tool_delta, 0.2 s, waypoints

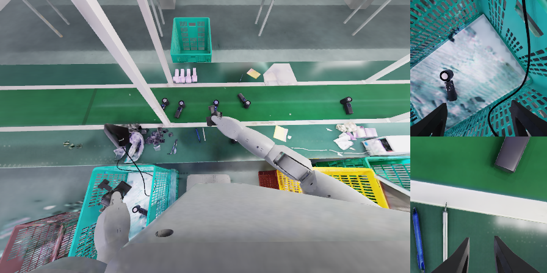R 62 791 396, -7 93 36, 98 0 19, 24. L -496 773 -79, -42 90 10, 54 16 83, 62. Base. Camera 919, 1 94 33, 100 -1 0

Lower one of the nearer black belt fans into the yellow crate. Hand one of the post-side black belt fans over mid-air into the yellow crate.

R500500500500500500501 L500500500500500500501 B510499489
